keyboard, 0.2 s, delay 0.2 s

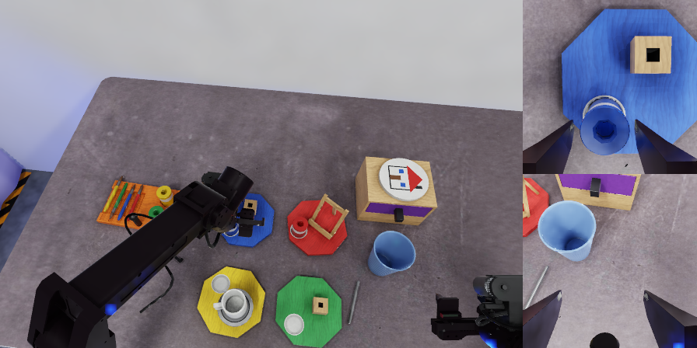R 324 583 103, -1 82 58, 100 0 2, 69. L -82 734 299, 5 96 28, 99 -2 -12, 50. Camera 782, -1 86 51, 100 1 0

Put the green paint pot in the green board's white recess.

L> a33 r16 w5 k2 e6 j3
